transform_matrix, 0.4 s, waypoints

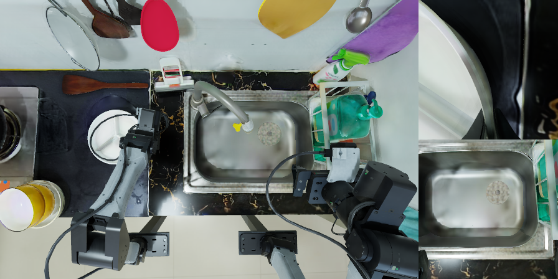R 276 -268 317, 47 2 -88, 0 -100 -2, 98. L 382 223 30, 20 33 -92, -1 -94 -34, 7. Camera 301 0 873, 8 -2 -100, -1 -100 2
right matrix: 0.883 0.002 0.470 0.276 -0.008 -1.000 0.020 -0.268 0.470 -0.022 -0.882 0.317; gripper: 0.098
left matrix: 0.981 -0.008 0.196 0.382 -0.074 -0.942 0.328 0.223 0.182 -0.336 -0.924 0.030; gripper: 0.007

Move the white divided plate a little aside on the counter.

left matrix: 0.980 -0.011 0.198 0.384 -0.075 -0.946 0.317 0.220 0.183 -0.325 -0.928 0.052; gripper: 0.000
